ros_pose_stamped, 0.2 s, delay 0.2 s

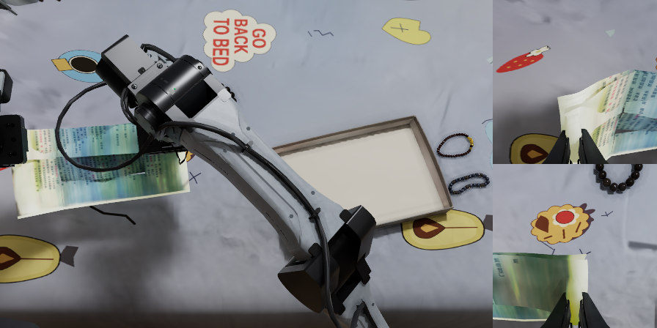R 357 105 218, 36 9 -93, 15 -99 -4, 8. L 325 349 236, 38 7 -92, 11 -99 -3, 8. Camera -1 2 873, 43 -1 -91, 0 -100 0
right_pose: {position: {x: 0.3573, y: 0.1048, z: 0.2184}, orientation: {x: -0.979, y: -0.072, z: -0.187, w: 0.034}}
right_gripper: {position: 0.0082}
left_pose: {position: {x: 0.3252, y: 0.3487, z: 0.2365}, orientation: {x: -0.979, y: -0.051, z: -0.195, w: 0.027}}
left_gripper: {position: 0.0083}

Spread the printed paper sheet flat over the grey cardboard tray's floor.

right_pose: {position: {x: 0.3752, y: 0.0425, z: 0.2370}, orientation: {x: -0.975, y: -0.081, z: -0.206, w: 0.024}}
right_gripper: {position: 0.0000}
left_pose: {position: {x: 0.3375, y: 0.2983, z: 0.2419}, orientation: {x: -0.976, y: -0.078, z: -0.202, w: 0.030}}
left_gripper: {position: 0.0000}
